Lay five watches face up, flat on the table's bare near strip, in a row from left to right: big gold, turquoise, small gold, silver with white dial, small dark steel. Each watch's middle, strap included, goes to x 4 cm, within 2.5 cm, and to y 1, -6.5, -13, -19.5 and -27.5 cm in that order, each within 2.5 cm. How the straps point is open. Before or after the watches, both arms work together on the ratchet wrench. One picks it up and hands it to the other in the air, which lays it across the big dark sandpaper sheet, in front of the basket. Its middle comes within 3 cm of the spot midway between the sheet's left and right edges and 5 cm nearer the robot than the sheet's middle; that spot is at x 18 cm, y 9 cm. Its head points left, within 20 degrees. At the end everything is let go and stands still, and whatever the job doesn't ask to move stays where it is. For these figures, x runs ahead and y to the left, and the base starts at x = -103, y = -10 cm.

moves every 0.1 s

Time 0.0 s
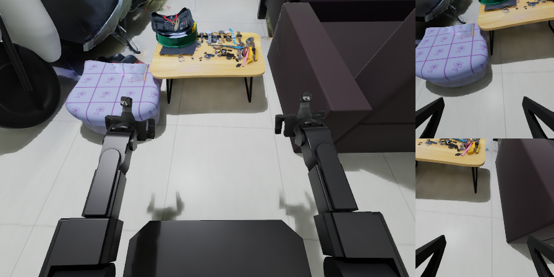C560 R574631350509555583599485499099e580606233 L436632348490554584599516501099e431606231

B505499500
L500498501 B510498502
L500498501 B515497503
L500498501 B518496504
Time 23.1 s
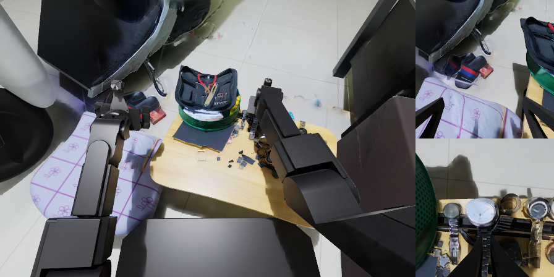C560 R547647362508595531597500475004e562595273 L434617347490554584599516502099e427605231

R499493504502500500492
R498494503
R499494503
R500500500500500500500
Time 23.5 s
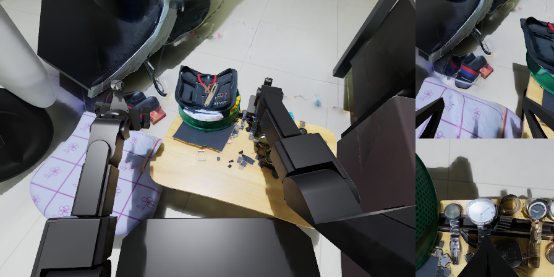C560 R547647362508595532597500475000e562595273 L434617347490554584599516502099e427605231

R500500500
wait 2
R508501502501499500500
R516503503
R517503502501500500500
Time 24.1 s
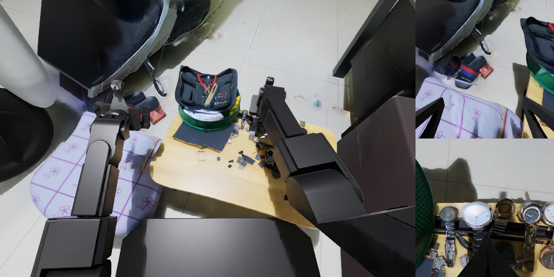C560 R549647363508594533597500477000e563594272 L434617347490554584599516502099e427605231

R513506501
R508509501501500501500
R510511500
R511509499
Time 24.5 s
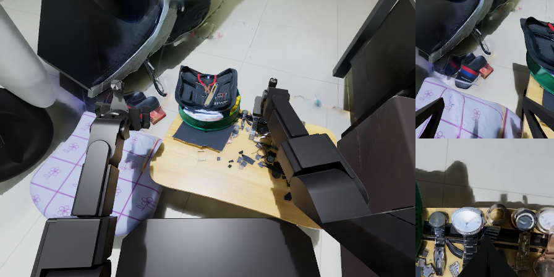C560 R553649364508593535598500478000e566594272 L434617347490554584599516502099e427605231

R507509499
R503509500
R500509500
R500508500
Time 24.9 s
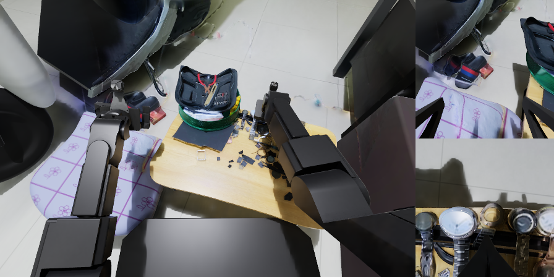C560 R555652363509594534597499478000e566594272 L434617347490554584599516502099e427605231

R499505501
R498502502
R498499503
R498499502
R498499503
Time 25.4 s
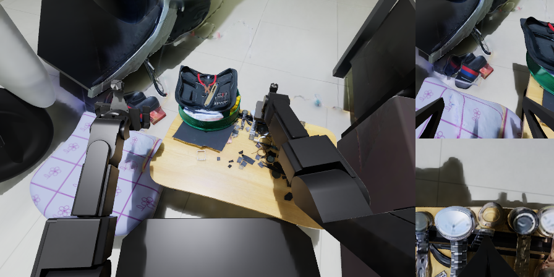C560 R555654363509594534597499478000e566594272 L434617347490554584599516502099e427605231

R498499503
R498499502
R499499502
R499499502
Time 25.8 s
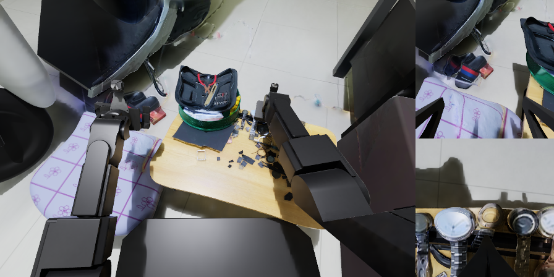C560 R555654363508594533597500477000e566594273 L434617347490554584599516502099e427605231

hold
hold
hold
R499501501
R497504500
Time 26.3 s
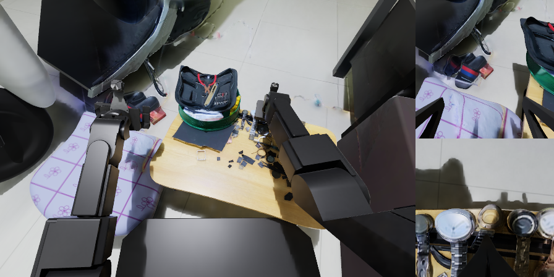C560 R555654364508594534597500477000e566594273 L434617347490554584599516502099e427605231

R498504500
R498503499
R498503498
R498503498
R498503498
R498503498
R498503498
R498503498
R498503498
R498503498
R498502498
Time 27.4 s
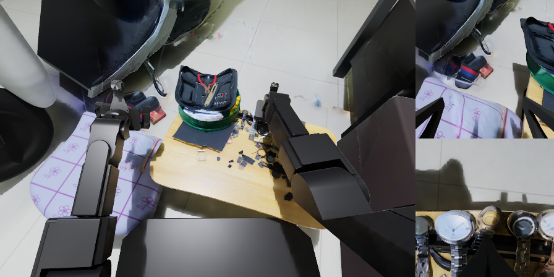C560 R555654364509594534597500477000e566594273 L434617347490554584599516502099e427605231

R499502499
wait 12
R502501498
R503501497
R505501496
R507501495
R509502494
R510503493
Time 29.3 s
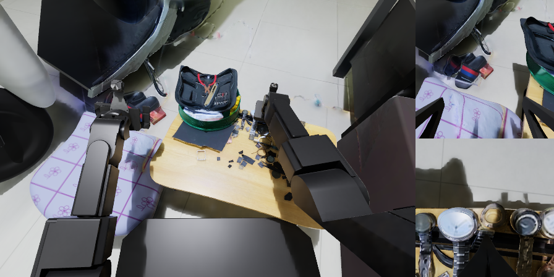C560 R554654363508594534597500477000e566594272 L434617347490554584599516502099e427605231

R510501494
R512502493
R512499495
R511497496
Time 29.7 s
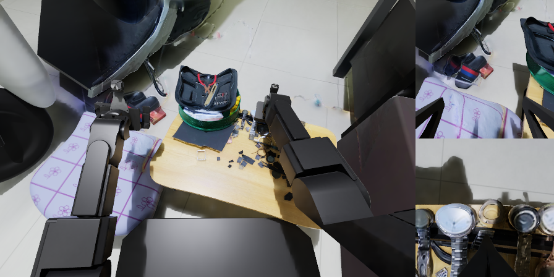C560 R555654362507594534597501478000e567595271 L434617347490554584599516502099e427605231

R509488498
R508481498
R499475504503499498532
R491474508504499498532
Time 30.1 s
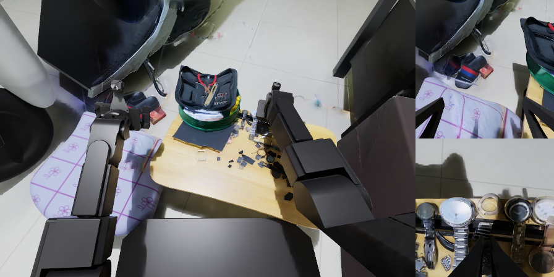C560 R555650360506595531597501476017e567596270 L434617347490554584599516502099e427605231

R483480507504499498524
R482486507503499498505
R479489506503498500500
R487490506
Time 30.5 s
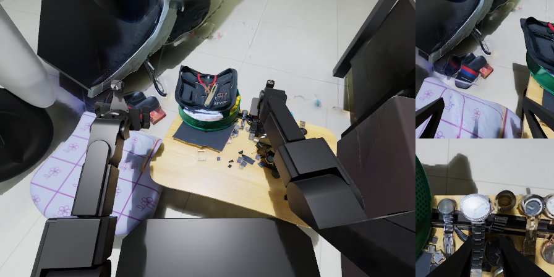C560 R548648360507595532597501477031e564596270 L434617347490554584599516502099e427605231

R497494506
R500497507
R499500506e504497506
R498501505e504496506
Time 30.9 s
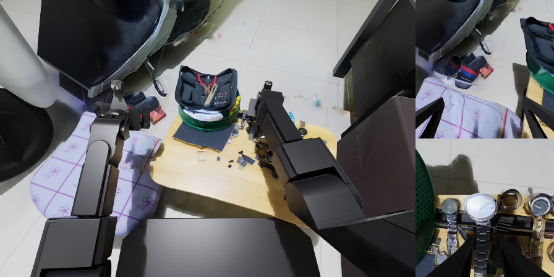C560 R546649360506594532597502477031e563596270 L434617347490554584599516502099e427605231

R501500506
R503498508
R504496508
R504493508
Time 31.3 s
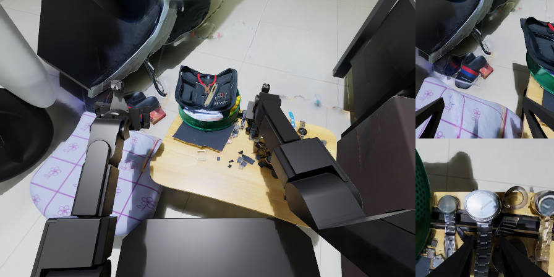C560 R546652360507594532597500477031e563595271 L434617347490554584599516502099e427605231

R504491508
R504490509
R504490509
R504490509
R502492507
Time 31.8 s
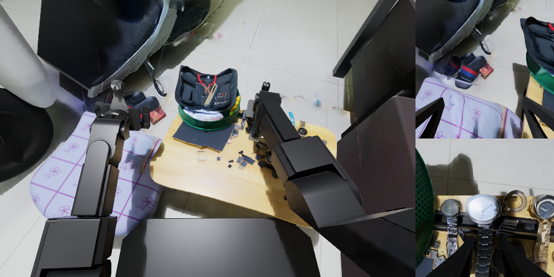C560 R546650361507594533597500477031e563595272 L434617347490554584599516502099e427605231

R501496503
hold
hold
hold
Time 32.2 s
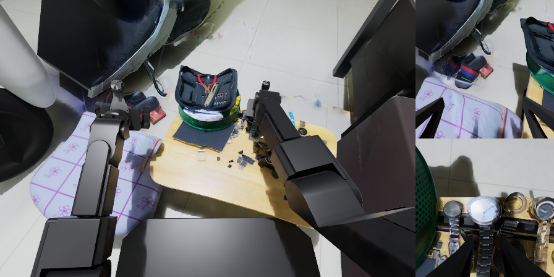C560 R546650362507594534597501478031e563595272 L434617347490554584599516502099e427605231

hold
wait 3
R501505501499500500496
R501507502
R501506502
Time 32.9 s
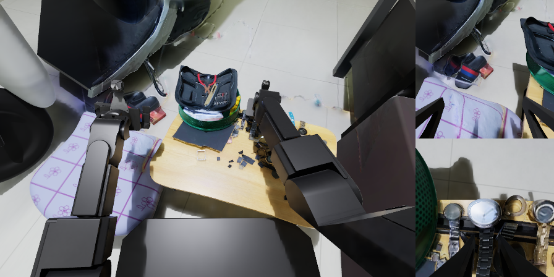C560 R546650362508594534597500478027e563595272 L434617347490554584599516502099e427605231

R500508500
R500510500
R501509499
R501507499
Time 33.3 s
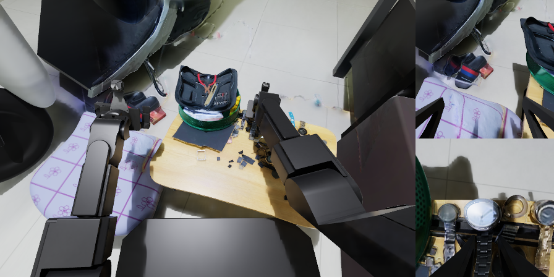C560 R547652362508594534598499478027e563594273 L434617347490554584599516502099e427605231

R500505501
R500505501
R500503500
R500502500
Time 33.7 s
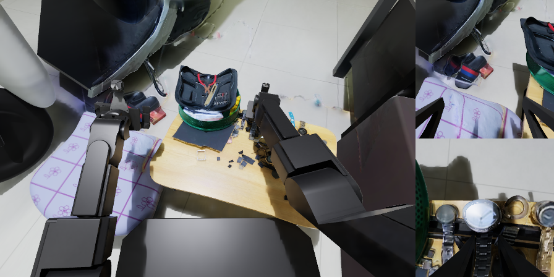C560 R547653363508594534598499478027e563594273 L434617347490554584599516502099e427605231

hold
R499502500
R500502500
hold
hold
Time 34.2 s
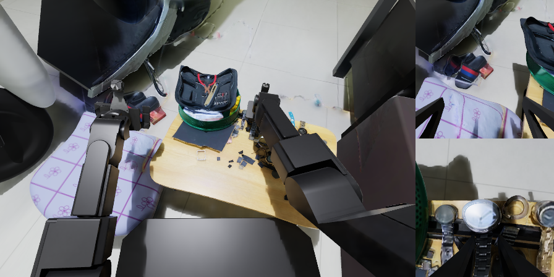C560 R547653363508594534598499478027e563594273 L434617347490554584599516502099e427605231

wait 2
R498501500
R495502500
R494502500
R494501499
R496500500
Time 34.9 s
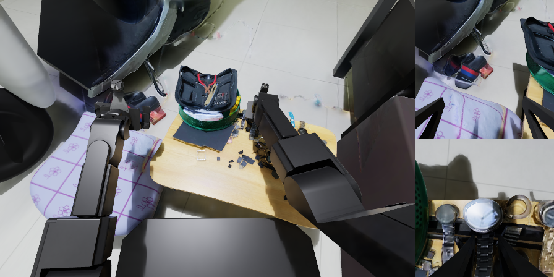C560 R547654363508594533598499478027e562594274 L434617347490554584599516502099e427605231

R497500500
R497500500
R497500500
R497500500
R497500500
hold
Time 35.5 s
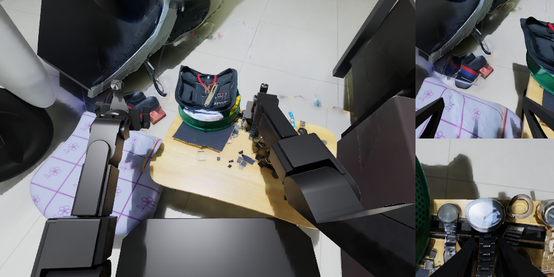C560 R546654362508594533598500478027e562594274 L434617347490554584599516502099e427605231

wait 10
R500503499
R500505499
R500506499
R500508497
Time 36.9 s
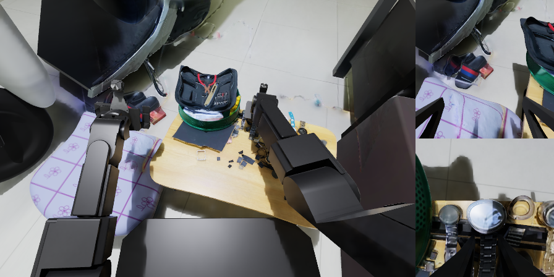C560 R546654363508593534598499478027e562594274 L434617347490554584599516502099e427605231

R501507497
R501505498
R501503498
R500503498
R500503499
R500503499
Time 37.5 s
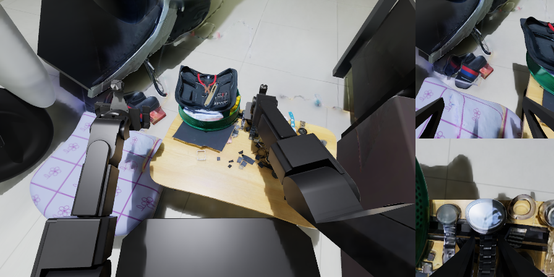C560 R546655363508594534598499478027e562594274 L434617347490554584599516502099e427605231

R501503499
R501502499
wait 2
R500503499
R500504499
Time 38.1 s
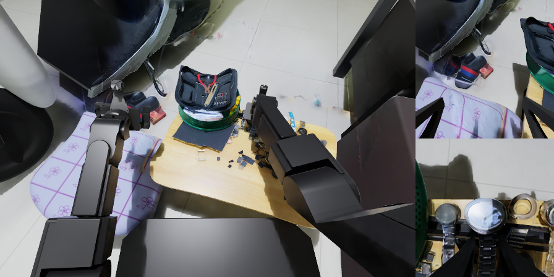C560 R546655363508594534597499478027e562594274 L434617347490554584599516502099e427605231

R500504498
R500504498
R500504498
R500504498
R500504498
R500504498
R500504498
R500504498
R500504498500500500473
R500504498500500500473
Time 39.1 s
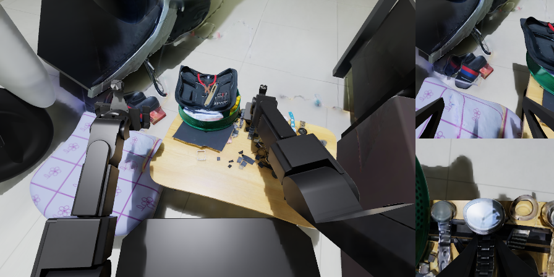C560 R545655363508593535598500478020e561594274 L434617347490554584599516502099e427605231

R501504497499501500480
R501504497499501500480
R501504497499500500481
R501499498
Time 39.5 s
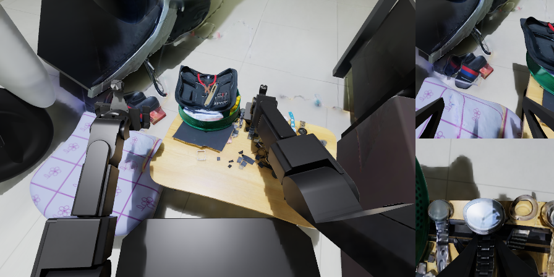C560 R545655363508593535597500478020e561594273 L434617347490554584599516502099e427605231

R501494498
R501488499
R501483500
R501476503503500499490
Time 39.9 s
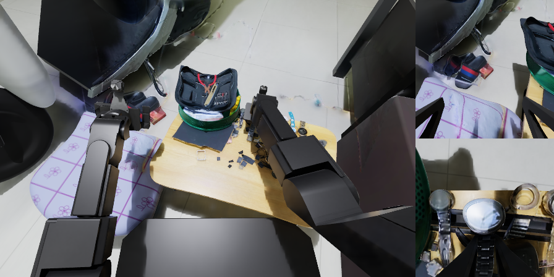C560 R544654360506595530597501476020e561595272 L434617347490554584599516502099e427605231

R500470508504499499490
R501476510505499499490
R504484509505499498490
R505491506503499498490
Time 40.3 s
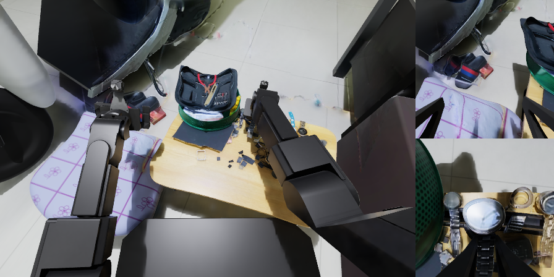C560 R543649361506595531597502477020e562595272 L434617347490554584599516502099e427605231

R505492505503499498490
R504492505503500498490
R504492505
R502494504
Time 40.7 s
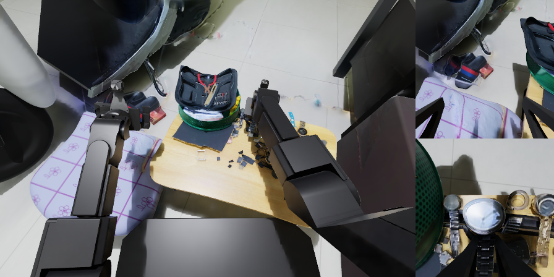C560 R544648361507594533597501477020e562595272 L434617347490554584599516502099e427605231

R502496503
R501498502
hold
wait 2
R501499486500499500490
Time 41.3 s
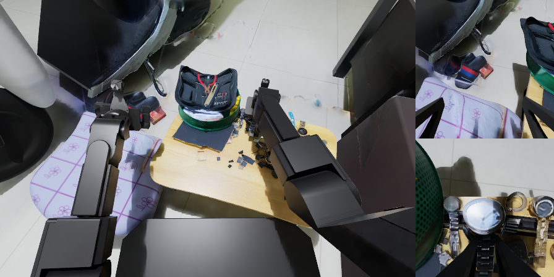C560 R545647361507594534597500477020e563596271 L434617347490554584599516502099e427605231

R501499471
R501503474
R501505472500498501490
R500497471
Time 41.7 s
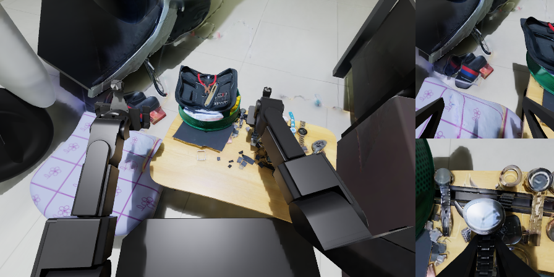C560 R545647350507594533598500479020e565600261 L434617347490554584599516502099e427605231

R503495466502498500490
R501501460
R501501461500498500490
R500498463501497501490
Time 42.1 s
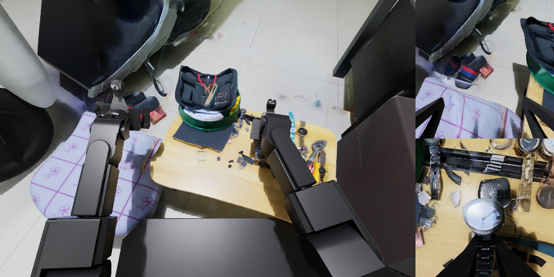C560 R546647336506594534598500481020e569605247 L434617347490554584599516502099e427605231

R501497464
R502499462500498500490
R501500462
R501499462501498500490
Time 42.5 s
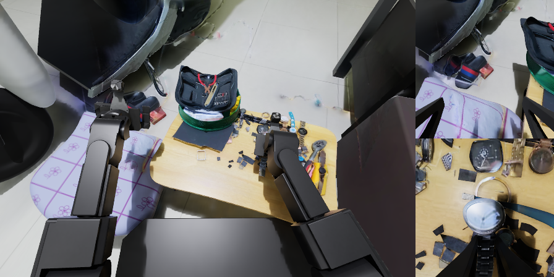C560 R547646321506594534599500484020e573607233 L434617347490554584599516502099e427605231

R501499462501498501490
R501499461500498500490
R501499477
R500499477500498501490
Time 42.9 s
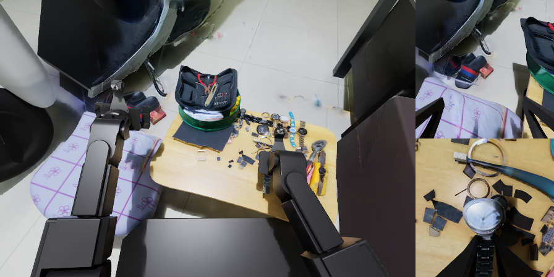C560 R548646309505594535599500486020e576607220 L434617347490554584599516502099e427605231

R501499471
R503501459499498500490
R500506457e512493463
R501504466500498500490
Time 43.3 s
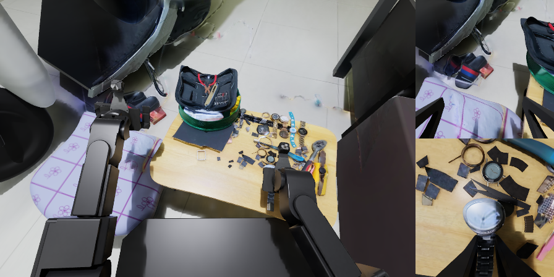C560 R549646295505594534599499488020e579605210 L434617347490554584599516502099e427605231

R501504472
R500504482
R498510490
R499513498
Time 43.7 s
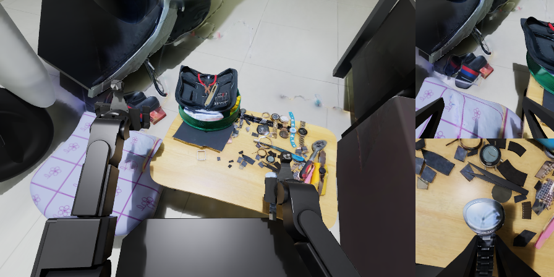C560 R549647290504593537599499489020e581603204 L434617347490554584599516502099e427605231

R500518495
R500519493
R500517493
R499514493
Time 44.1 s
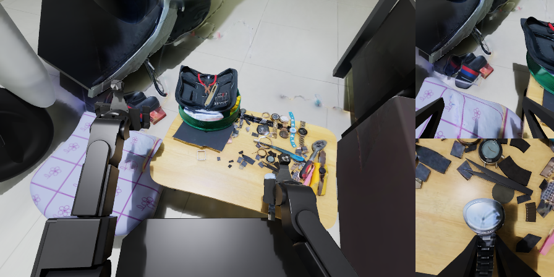C560 R550651290505593537599499490020e581603204 L434617347490554584599516502099e427605231

R499514494
R499514494
R500516494
R500514494
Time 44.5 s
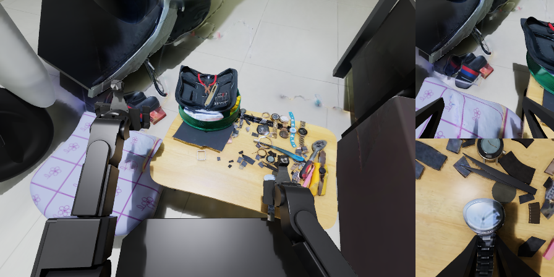C560 R550653290505593537599499490020e581603204 L434617347490554584599516502099e427605231

R500511494
R499508495
R499506495498500501514
R499506495498500501511
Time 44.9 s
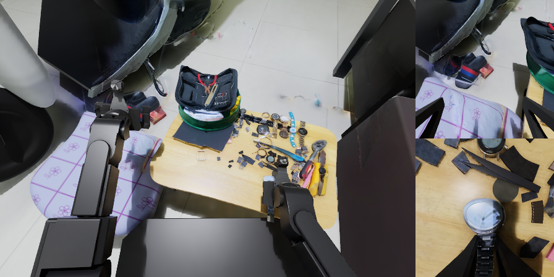C560 R550654290505593536600499490025e581603204 L434617347490554584599516502099e427605231

R500505496499501501509
R500505496
R499504497
R499502499
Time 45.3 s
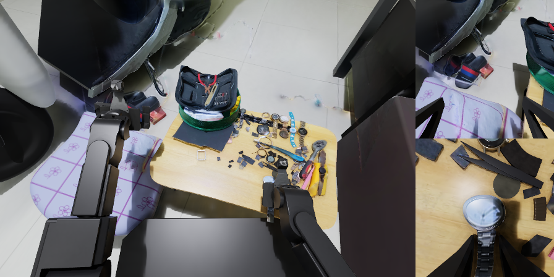C560 R550655289504593535600499490030e581603203 L434617347490554584599516502099e427605231

R499502499
R499502499
R499502499
R499502499
R499502499
R499502499
R499502499
R499502499
R499489500
R499476500
R502472517
R506474533503501500500
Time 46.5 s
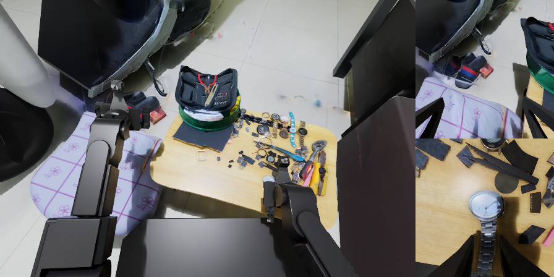C560 R549650288503595531599501490030e581604205 L434617347490554584599516502099e427605231

R509477543504502500500
R512482549505502499500
R513492543503502499500
R514498542501502499500
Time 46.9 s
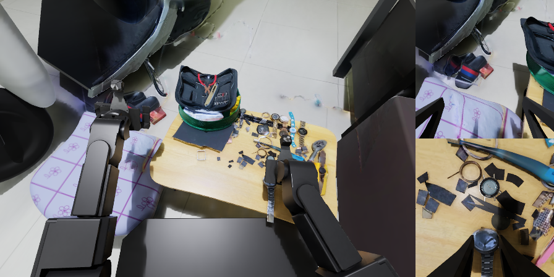C560 R551646303503594534599501488030e581605217 L434617347490554584599516502099e427605231

R512497531
R511496533502502499500
R512497536501502500500
R514495545502503499500
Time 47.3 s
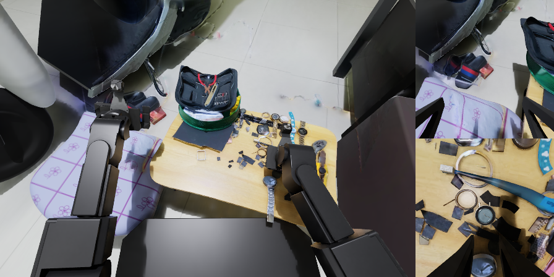C560 R554646315504594533599500486030e581605227 L434617347490554584599516502099e427605231

R511492536503503499500
R510496531
R511498534500502500500
R514495544501503499500
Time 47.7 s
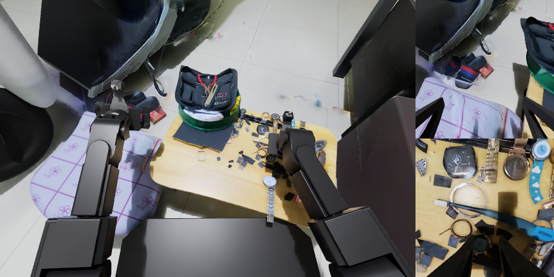C560 R558646326506594533599499484030e581604237 L434617347490554584599516502099e427605231

R510491536502503500500
R509494532
R509498533501502500500
R511495543502503500500
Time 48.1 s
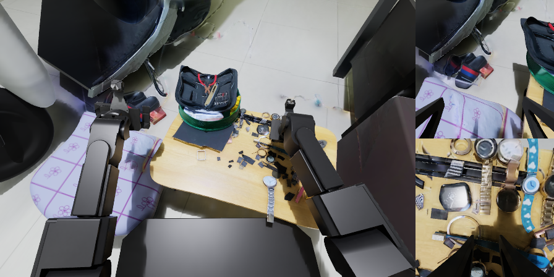C560 R561646336508594533598498482030e581602246 L434617347490554584599516502099e427605231

R507492535502502501500
R506495532501502500500
R506499532
R506497534500502501500
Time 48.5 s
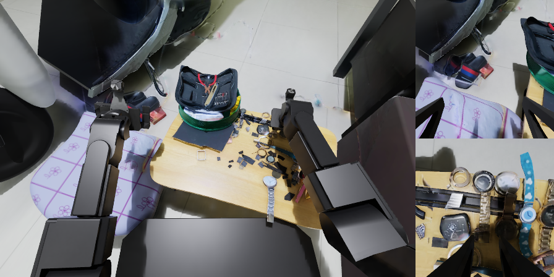C560 R564645347508594533598498480030e580599257 L434617347490554584599516502099e427605231

R506492532501503501500
R504495522
R501503512
R500507508
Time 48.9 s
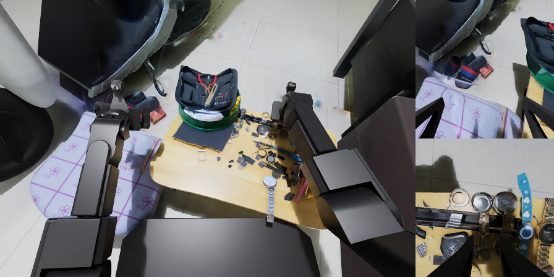C560 R566646355509594533597498478030e579596263 L434617347490554584599516502099e427605231

R500506508
R499502510
R499500511
R499500510
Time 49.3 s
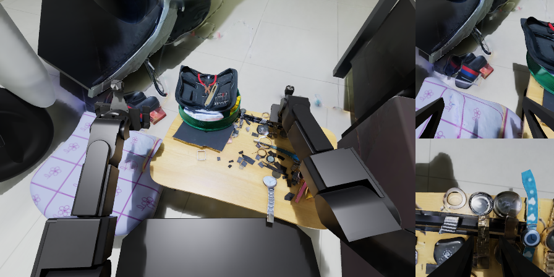C560 R566650355509594532597498478030e578596264 L434617347490554584599516502099e427605231

R499500510
R499500510
R499496510
R499494509
